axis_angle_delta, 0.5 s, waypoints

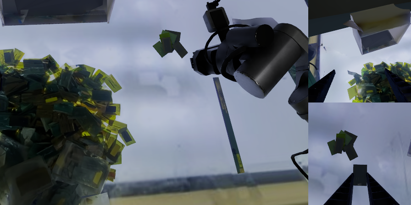R 477 -174 60, 46 4 -89, 21 -98 6, 27. L 445 320 227, 81 -21 -55, -27 -96 -3, 103. Camera 159 193 847, 26 -27 -93, -15 -96 24

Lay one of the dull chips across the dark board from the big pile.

right position: -3.9 -6.0 -1.1; rotation: 0.42 0.18 -0.89 5.4; gripper: 2.0
